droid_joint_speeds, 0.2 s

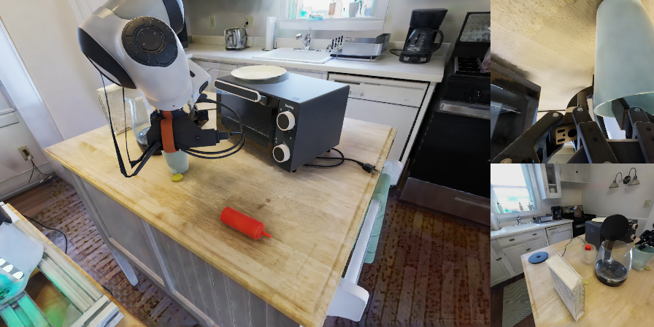R joints 5 -4 -32 -153 75 138 -132, 441 -94 123, 51 50 -70, -67 74 4, 31. Camera 33 -565 399, 69 47 -55, 54 -84 -4

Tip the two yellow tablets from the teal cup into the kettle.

[0.05, 0.00, -0.04, 0.00, 0.01, 0.00, -0.01, 0.65]
